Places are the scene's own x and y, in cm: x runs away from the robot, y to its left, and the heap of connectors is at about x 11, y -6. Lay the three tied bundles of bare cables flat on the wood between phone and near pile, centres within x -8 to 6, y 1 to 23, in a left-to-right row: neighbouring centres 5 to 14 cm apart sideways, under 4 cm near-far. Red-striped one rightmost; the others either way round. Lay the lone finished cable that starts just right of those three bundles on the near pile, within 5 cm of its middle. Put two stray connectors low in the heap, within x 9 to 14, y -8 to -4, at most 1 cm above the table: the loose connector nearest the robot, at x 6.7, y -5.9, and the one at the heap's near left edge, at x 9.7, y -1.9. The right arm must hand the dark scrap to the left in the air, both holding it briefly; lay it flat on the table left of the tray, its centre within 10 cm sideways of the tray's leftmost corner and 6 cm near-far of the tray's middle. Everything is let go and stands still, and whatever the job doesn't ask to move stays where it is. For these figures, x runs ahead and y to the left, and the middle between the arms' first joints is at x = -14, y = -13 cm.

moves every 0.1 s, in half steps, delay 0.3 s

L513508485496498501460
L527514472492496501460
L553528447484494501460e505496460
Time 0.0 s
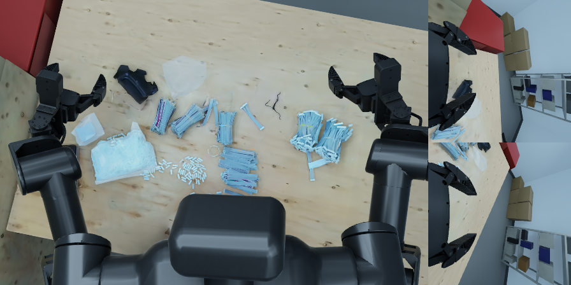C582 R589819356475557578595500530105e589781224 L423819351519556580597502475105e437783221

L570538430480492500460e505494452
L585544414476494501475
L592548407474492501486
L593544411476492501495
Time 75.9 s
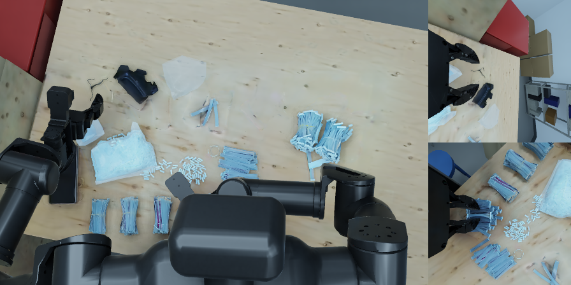C582 R499864257500600499579500562028e578778262 L418847340510571570599500486062e396759224

R539434578502502502515e545452565
R542436580504500501506
R532454559
R518468543e520462543
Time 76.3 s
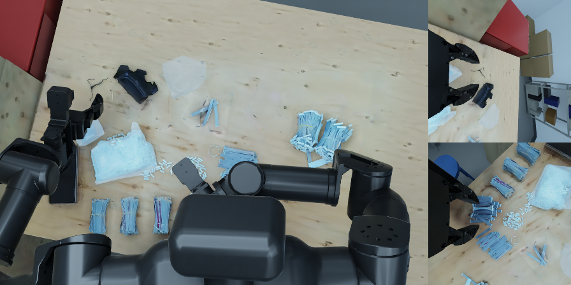C582 R504851265499600498579502561066e584773268 L418847340510571570599500486062e396759224

R508484521e508472533
R505492515
hold
hold
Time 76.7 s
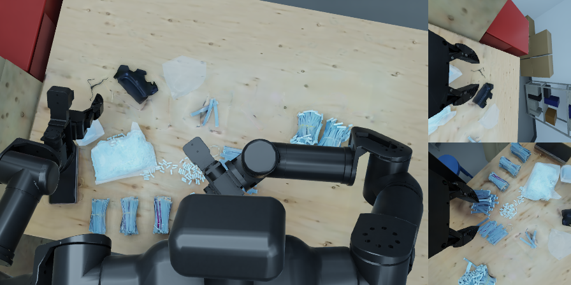C582 R510843274499600499579502561069e590766276 L418847340510571570599500486062e396759224

hold
hold
hold
hold
hold
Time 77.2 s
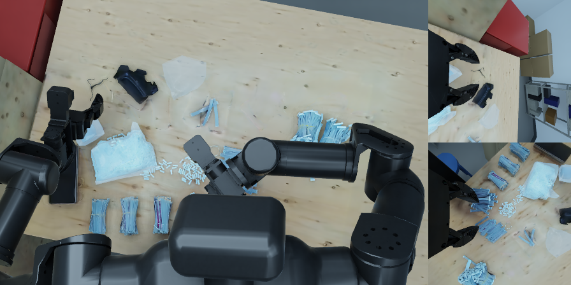C582 R510842275499600500579501562069e591765278 L418847340510571570599500486062e396759224

hold
hold
hold
hold
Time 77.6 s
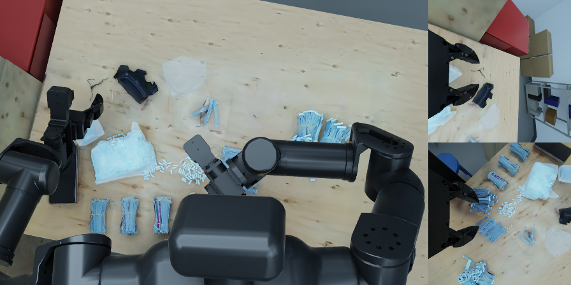C582 R510842275499600500579501562069e591765278 L418847340510571570599500486062e396759224

hold
hold
hold
hold
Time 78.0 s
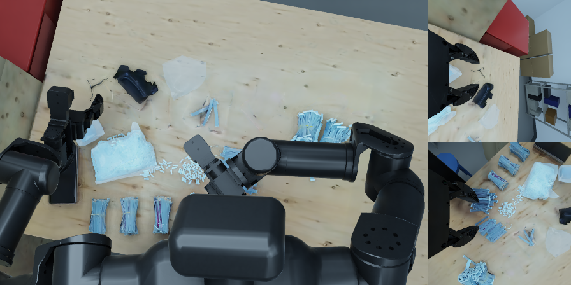C582 R510842275499600500579501562069e591765278 L418847340510571570599500486062e396759224

hold
hold
hold
hold
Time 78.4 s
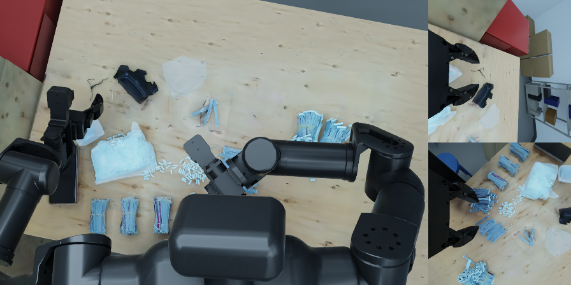C582 R510842275499600500579501562069e591765278 L418847340510571570599500486062e396759224

done
